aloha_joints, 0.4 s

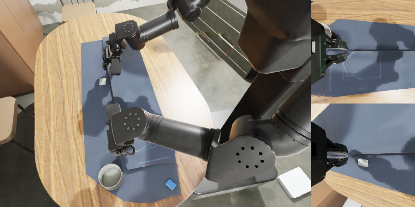R joints -25 -16 19 -56 84 12 56, 528 -384 37, 32 -33 -89, 95 10 30, 9. L joints -34 17 -49 -66 -32 33 -63, 474 113 35, 6 -21 -98, -99 -10 -4, 9. Camera 390 397 749, -10 -57 -82, -99 17 1
[-0.595, 0.296, -0.849, -1.148, -0.567, 0.584, -1.100, 0.10, -0.433, -0.281, 0.332, -0.977, 1.463, 0.215, 0.974, 0.10]

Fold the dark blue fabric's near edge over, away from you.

[-0.625, 0.279, -0.885, -1.072, -0.525, 0.562, -1.061, 0.00, -0.472, -0.262, 0.333, -0.889, 1.455, 0.204, 0.925, 0.00]
